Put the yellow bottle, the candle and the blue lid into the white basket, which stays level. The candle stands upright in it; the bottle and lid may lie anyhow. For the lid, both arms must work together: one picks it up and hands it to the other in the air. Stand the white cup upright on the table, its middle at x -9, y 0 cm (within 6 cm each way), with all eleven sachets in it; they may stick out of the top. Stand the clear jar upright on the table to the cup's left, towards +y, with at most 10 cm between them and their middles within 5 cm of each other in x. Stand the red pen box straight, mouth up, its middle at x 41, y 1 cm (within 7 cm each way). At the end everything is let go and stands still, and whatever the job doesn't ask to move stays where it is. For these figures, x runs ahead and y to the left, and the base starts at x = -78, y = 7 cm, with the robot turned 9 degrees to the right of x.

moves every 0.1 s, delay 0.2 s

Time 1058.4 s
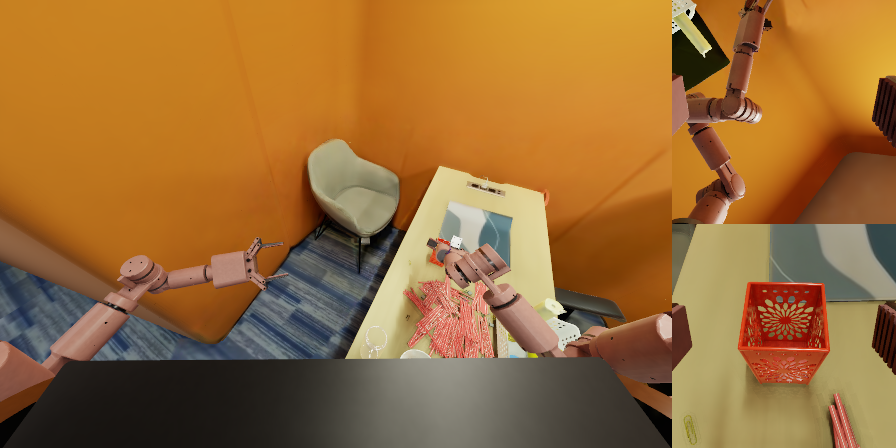C546 R599655374541558571586500450080e609620270 L462624339598500522482443580081e363618260 E500547

done
